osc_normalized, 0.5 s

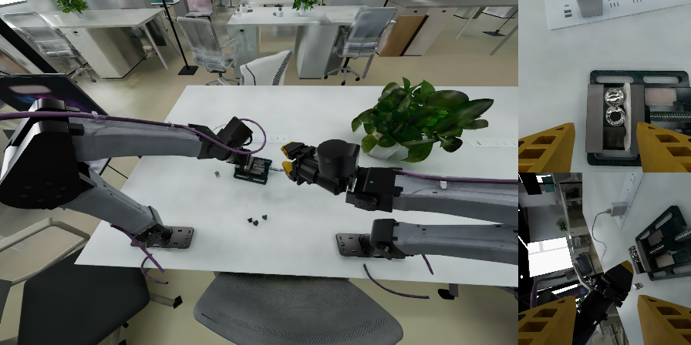R 224 -63 194, 73 59 -35, -32 -17 -93, 46. L 305 105 93, 58 -11 -81, -20 -98 -1, 47. Camera -79 2 554, 55 4 -83, 4 -100 -2

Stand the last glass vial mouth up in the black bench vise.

[0.000, 0.000, 0.000, 0.000, 0.000, 0.000, 0.01, -0.228, 0.356, 0.005, -0.033, -0.163, 0.183, -0.03]
